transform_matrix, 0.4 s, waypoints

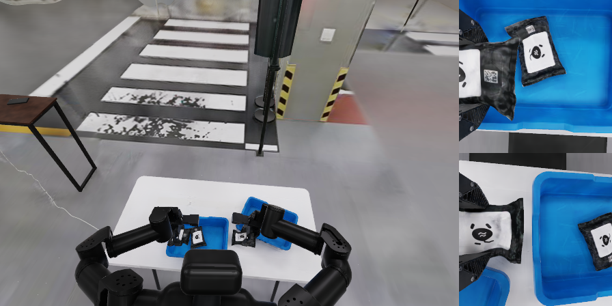R 416 -110 117, -1 31 -95, 100 2 0, 58. L 389 216 109, -2 -10 -99, -100 -5 3, 69. Camera -104 -53 1293, 69 4 -72, 8 -100 3
right matrix: -0.015 1.000 -0.005 0.416 0.951 0.016 0.309 -0.110 0.309 0.000 -0.951 0.117; gripper: 0.058
left matrix: 0.050 -0.998 -0.024 0.389 -0.994 -0.047 -0.102 0.216 0.101 0.029 -0.994 0.109; gripper: 0.069

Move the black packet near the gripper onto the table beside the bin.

right gripper: 0.018
left matrix: 0.019 -1.000 0.010 0.381 -0.957 -0.021 -0.290 0.363 0.290 -0.004 -0.957 0.101; gripper: 0.040
